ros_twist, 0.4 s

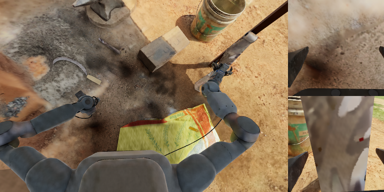R 645 -704 376, 74 -62 -24, -60 -78 16, 101. L 369 253 198, 16 13 -98, 63 -78 0, 101. Camera 152 -6 1320, 25 -11 -96, -2 -99 10

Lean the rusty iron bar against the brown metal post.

right_twist: {linear: {x: -0.073, y: 0.060, z: 0.034}, angular: {x: 0.00, y: 0.00, z: 0.00}}
right_gripper: {position: 0.101}
left_twist: {linear: {x: 0.000, y: 0.000, z: 0.000}, angular: {x: 0.00, y: 0.00, z: 0.00}}
left_gripper: {position: 0.101}
